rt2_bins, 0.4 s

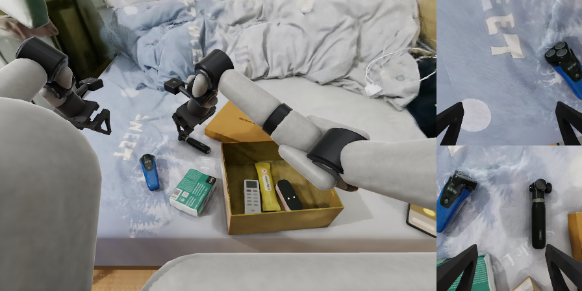R 565 147 175, 27 38 -88, 81 -59 -1, 66. L 539 418 185, 25 -8 -97, -26 -97 1, 89. Base. Camera 65 59 602, 70 0 -72, 0 -100 0

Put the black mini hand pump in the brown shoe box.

0 128 128 128 128 128 128 70 128 128 128 128 128 128 3 143 129 128
